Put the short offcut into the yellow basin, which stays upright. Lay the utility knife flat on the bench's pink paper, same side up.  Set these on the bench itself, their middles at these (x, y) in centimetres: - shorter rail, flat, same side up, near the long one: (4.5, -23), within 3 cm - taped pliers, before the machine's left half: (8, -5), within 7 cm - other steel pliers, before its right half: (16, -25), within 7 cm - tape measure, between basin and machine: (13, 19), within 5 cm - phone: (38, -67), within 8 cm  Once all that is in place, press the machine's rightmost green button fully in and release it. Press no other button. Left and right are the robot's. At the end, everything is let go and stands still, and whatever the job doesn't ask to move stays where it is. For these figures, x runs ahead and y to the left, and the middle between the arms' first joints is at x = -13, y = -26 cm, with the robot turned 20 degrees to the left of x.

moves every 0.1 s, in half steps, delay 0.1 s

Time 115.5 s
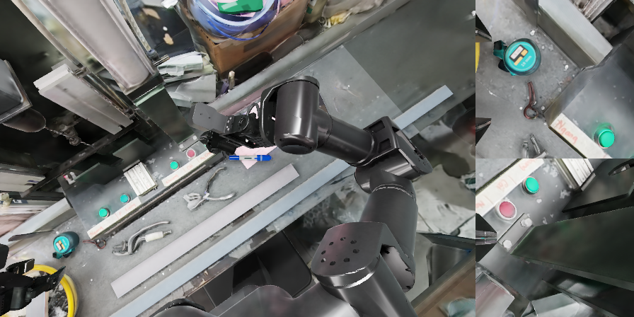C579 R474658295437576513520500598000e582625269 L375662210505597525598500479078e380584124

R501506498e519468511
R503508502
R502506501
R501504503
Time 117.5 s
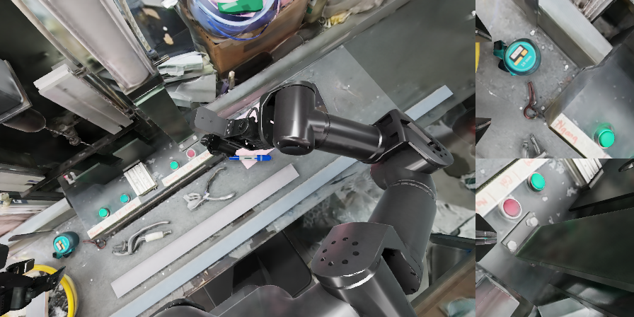C579 R474663295437576513520500598000e586619270 L375662210505597525598500479078e380584124

R500506500
R501506498
R501506498
R501508498
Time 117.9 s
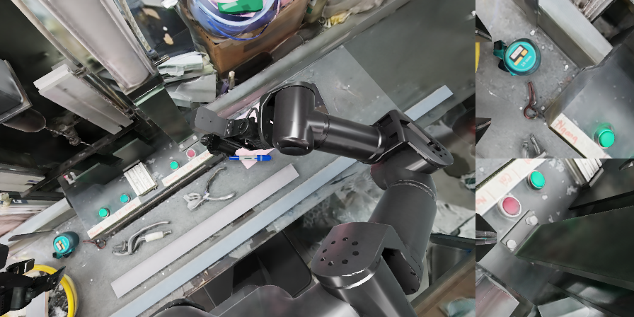C579 R474663295437576513520500598000e586619270 L375662210505597525598500479078e380584124

R501508498
R501510498
R501510498
R504508498
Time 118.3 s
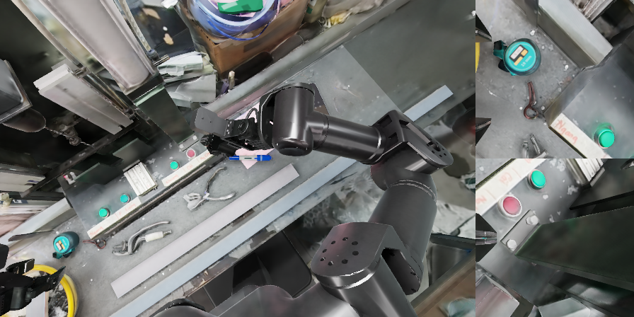C579 R474664296436576513520500598000e586619270 L375662210505597525598500479078e380584124

R500500500
R500500500500500500500
hold
hold
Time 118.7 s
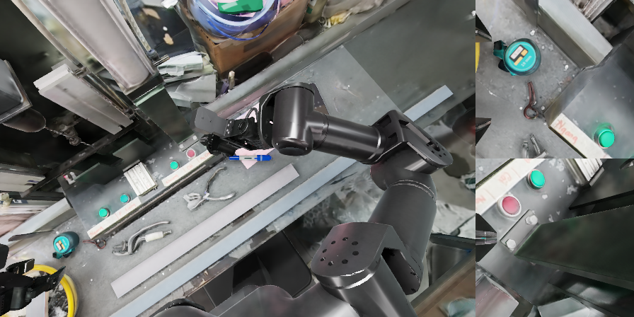C579 R474664296436576513520500598000e586619270 L375662210505597525598500479078e380584124

R503474499
R503446499
R530420485503500502540
R559414468503500502540
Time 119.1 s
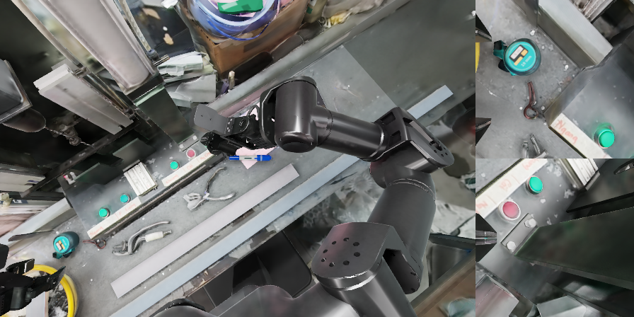C579 R476655294436576512520501598008e589615269 L375662210505597525598500479078e380584124

R580422457503500499531
R582428456503500499512
R551462472
R521488489
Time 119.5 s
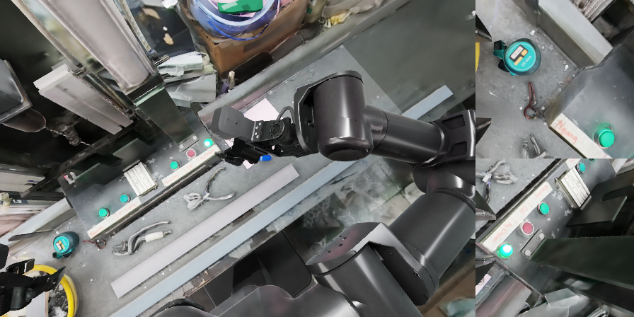C579 R490642286436576514520499598039e599604264 L375662210505597525598500479078e380584124

R502498497e504494498
hold
hold
hold
